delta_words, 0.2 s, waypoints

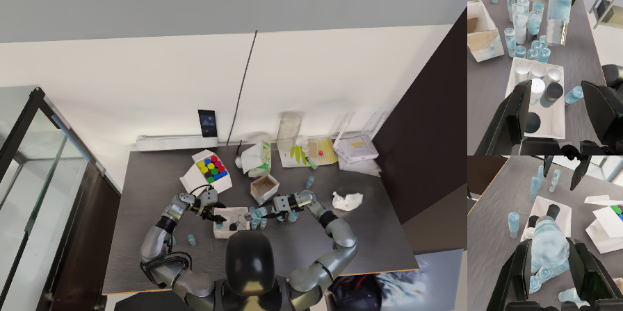R 105 905 372, -89 45 -10, -21 -21 95, 31. L -42 915 368, 85 53 -6, 5 -19 -98, 49. Camera 1092, 0 82 57, 100 0 0

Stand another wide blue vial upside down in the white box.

R left 9 up 14 tipaway 1 cw 1 tipleft 9 close 12 L right 4 up 11 near 3 tipnear 1 ccw 1 tipright 8 open 1
